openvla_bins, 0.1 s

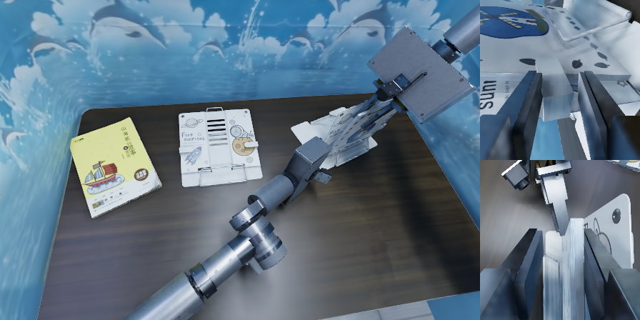R 258 -87 517, -49 56 67, -44 -82 36, 19. L 214 -17 623, 69 -39 61, -22 68 69, 19. Camera 581, 7 -50 -87

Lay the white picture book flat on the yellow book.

126 125 131 127 131 131 36 128 128 128 128 128 128 47
